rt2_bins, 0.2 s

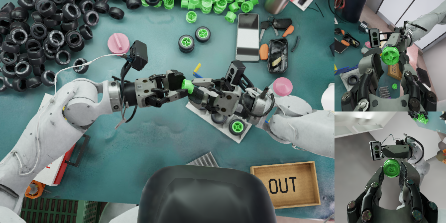R 400 -15 313, 27 96 3, -64 20 -74, 30. L 400 11 316, 22 -98 1, -77 -17 62, 31. Camera 167 31 1299, 17 1 -99, 7 -100 0

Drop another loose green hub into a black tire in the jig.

0 128 128 128 128 128 128 255 127 128 127 128 129 128 255
